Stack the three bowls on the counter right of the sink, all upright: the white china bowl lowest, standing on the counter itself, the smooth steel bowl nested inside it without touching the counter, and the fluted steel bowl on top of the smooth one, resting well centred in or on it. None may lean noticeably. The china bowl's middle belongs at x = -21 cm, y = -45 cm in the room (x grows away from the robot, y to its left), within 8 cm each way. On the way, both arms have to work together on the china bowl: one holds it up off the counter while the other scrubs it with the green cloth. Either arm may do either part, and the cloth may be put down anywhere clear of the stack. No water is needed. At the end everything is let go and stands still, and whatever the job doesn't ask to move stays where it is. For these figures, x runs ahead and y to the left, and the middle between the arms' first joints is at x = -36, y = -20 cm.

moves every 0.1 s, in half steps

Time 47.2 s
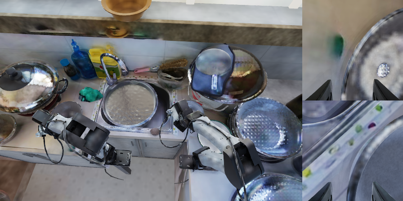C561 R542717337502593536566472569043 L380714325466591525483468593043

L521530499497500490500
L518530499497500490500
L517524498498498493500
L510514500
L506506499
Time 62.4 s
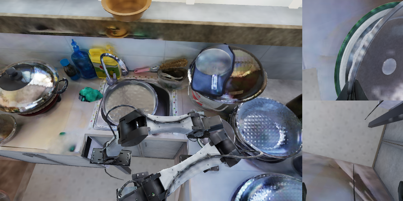C561 R486696248477597496481500598098 L561705316533592520594468490007

L497500500500500503519
L503496502501500498511
L509492502
L509492502
L509492502
L508468506502500494507
L508444509503500490507
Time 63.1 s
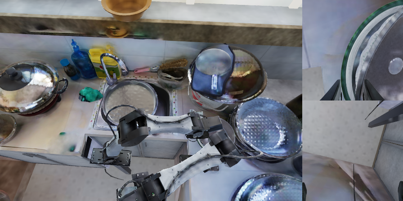C561 R486696248477597496482500598098 L560705315531593519595470490026

L500414510503500487519
L491388508504500485517
L479372511504502485532
L468372515504500485524
L454388517502500494533
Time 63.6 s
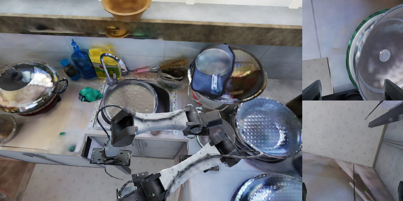C561 R486696248477597496482500598098 L553690316532593520595470490072

L443402514500500500523
L467428510500502497511
L489450507501502493500
L502468504499502492500
L500474503501502493500
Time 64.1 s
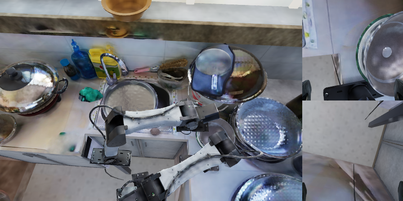C561 R486696248477597496482500598098 L548683317530593520595472490088

L500474503501502493500
L500474503501502493500
L500478503499500494500
L503482502
L502490501
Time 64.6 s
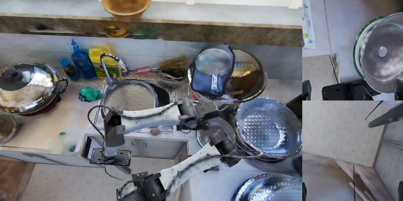C561 R486696248477597496482500598098 L548680317532593520595469490088

hold
hold
hold
hold
hold
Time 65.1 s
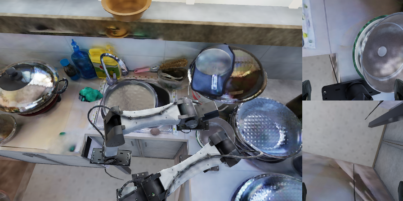C561 R486696248477597496482500598098 L548679317532593519595469490088

hold
hold
hold
hold
hold
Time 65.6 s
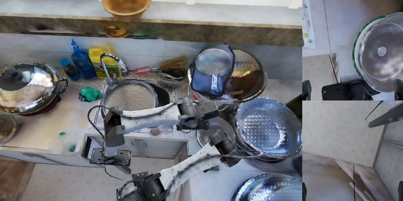C561 R486696248477597496482500598098 L548679317533593519595469490088

hold
hold
hold
hold
hold
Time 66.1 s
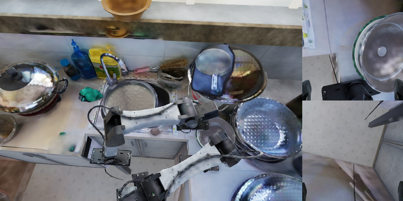C561 R486696248477597496482500598098 L548679317533593519595469490088

done
